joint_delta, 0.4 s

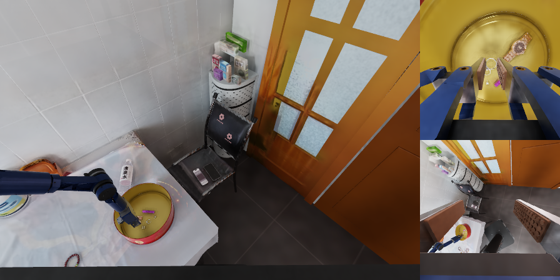R joints 98 -44 -148 -57 -145 -83, 247 -510 760, 55 0 -84, -54 -76 -36, 75. L joints 48 66 -56 108 -34 5, 363 354 66, 6 -2 -100, 80 60 4, 19. Torso joints 387. Base. Camera 26 1 1013, 66 1 -75, 0 -100 -1

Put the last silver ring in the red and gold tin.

L500550564480504524497 B500500500
